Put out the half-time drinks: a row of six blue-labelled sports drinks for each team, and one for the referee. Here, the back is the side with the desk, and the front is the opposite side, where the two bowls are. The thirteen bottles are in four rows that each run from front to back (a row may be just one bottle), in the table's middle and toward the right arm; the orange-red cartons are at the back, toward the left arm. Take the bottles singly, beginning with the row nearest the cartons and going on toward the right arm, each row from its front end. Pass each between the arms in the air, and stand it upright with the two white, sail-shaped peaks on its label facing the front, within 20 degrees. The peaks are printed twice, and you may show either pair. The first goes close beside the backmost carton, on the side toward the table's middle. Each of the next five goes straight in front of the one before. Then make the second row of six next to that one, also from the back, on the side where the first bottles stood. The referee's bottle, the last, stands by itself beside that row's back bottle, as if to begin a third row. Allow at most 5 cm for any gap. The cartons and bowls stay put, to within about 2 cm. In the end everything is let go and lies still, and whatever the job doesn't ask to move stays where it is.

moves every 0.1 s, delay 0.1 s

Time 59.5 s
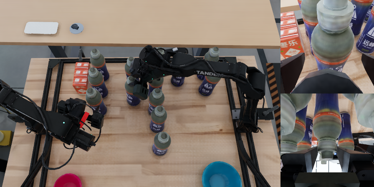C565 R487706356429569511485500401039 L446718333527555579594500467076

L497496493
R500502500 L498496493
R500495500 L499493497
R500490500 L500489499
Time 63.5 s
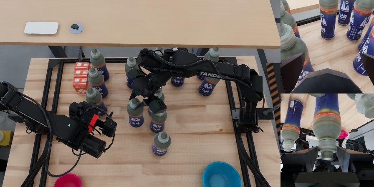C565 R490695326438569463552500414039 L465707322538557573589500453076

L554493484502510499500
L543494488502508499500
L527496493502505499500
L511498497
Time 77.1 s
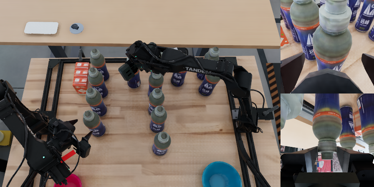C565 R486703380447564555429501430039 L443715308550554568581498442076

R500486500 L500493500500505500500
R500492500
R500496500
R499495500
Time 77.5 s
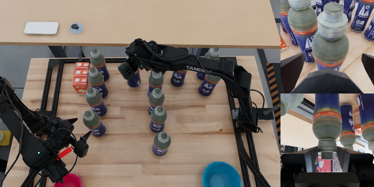C565 R486701380446564555429501430039 L443713308553554565578499437076

R499493500
R500495500
R500498500
hold
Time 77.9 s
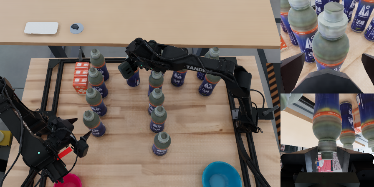C565 R486700380446564555429501430039 L443713308553554565578499438076

hold
R497500494500497500490
R490500480500490499490
R480501458499479497490
R473501438499469496490
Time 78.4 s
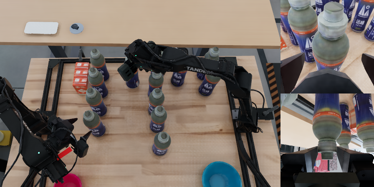C565 R484700375442564550435501424039 L443714308553554565578499438076

R472500420499461496490
R476499408499456496490
R482497400499454498490
R491494398500453500490
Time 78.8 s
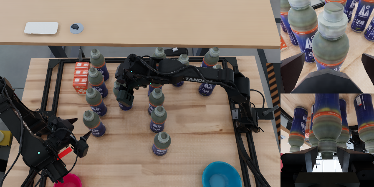C565 R474699343428568512484501401039 L443714308553554565578499438076

R499491401500455502490
R507490411499459503490
R511491426499465504490
R511492444499473504490
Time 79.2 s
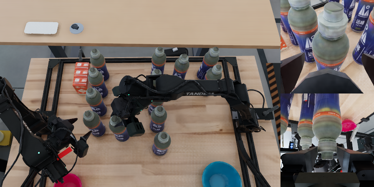C565 R474695302434565463548499412039 L443714308553554565578499438076

R508496466499484503490
R504498487499494501490
hold
hold
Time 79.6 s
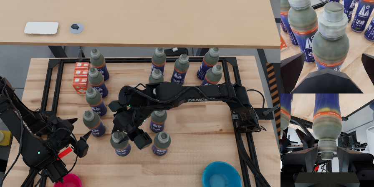C565 R476694294438563454560500420039 L443714308553554565578499438076

hold
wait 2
L504498496499500501500
L513495487498502502500
L524490476497504503500
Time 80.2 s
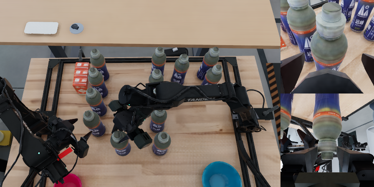C565 R476694294438563454560500420039 L444713307553555565578499437076

L535487468497505504500
L543484464496507504500
L546484465496508504500
L544484468497508503500
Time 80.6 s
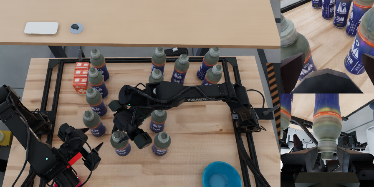C565 R476694294438563454560500420039 L460708292555562556571500430076

L536487475498507502500
L523491485499504501500
L510496494
L502500499
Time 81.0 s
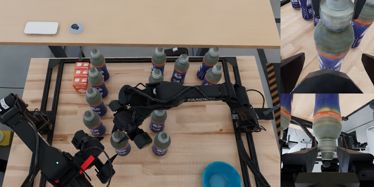C565 R476694294438563454560500420039 L470704285557565551567500426076

hold
hold
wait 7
L503502503
L507505506
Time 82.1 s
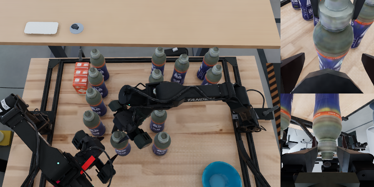C565 R476694294438563454560500420039 L471705285556565551567500426076

L507507507
L507507506
L507507505
L507507506
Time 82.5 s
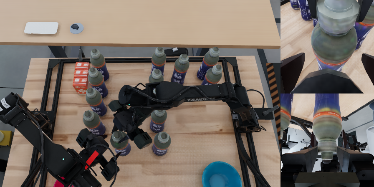C565 R476694294438563454560500420039 L473707288556565551567500426076

L507507507
L507508506
L507507506
L507507506
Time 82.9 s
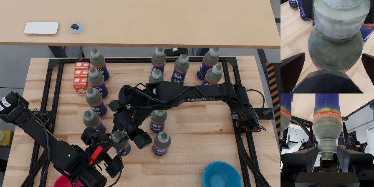C565 R476694294438563454560500420039 L476711290556565551567500426076

L507507506
L507507506
L506506505
L504503503
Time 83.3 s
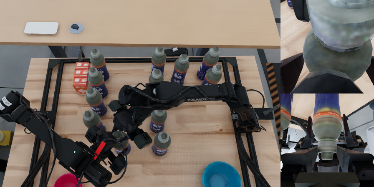C565 R476694294438563454560500420039 L479714293556565551567500426076

L501502501500500499460
L500500500500500499460
L501499500500501500460
L500500500500501500460
